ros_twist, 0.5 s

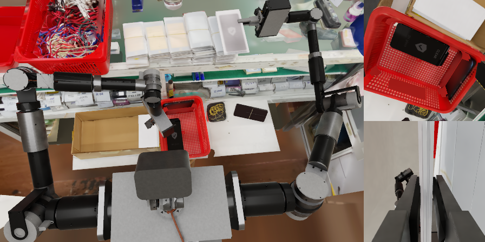R 647 -299 480, -5 100 0, 2 0 -100, 8. L 322 37 291, 7 1 -100, 88 47 7, 82. Camera -33 -34 1250, 36 -2 -93, -7 -100 -1

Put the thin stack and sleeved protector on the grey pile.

right_twist: {linear: {x: 0.032, y: 0.019, z: -0.017}, angular: {x: -0.01, y: 0.05, z: 0.04}}
right_gripper: {position: 0.000}
left_twist: {linear: {x: 0.000, y: 0.000, z: 0.000}, angular: {x: 0.00, y: 0.00, z: 0.00}}
left_gripper: {position: 0.082}
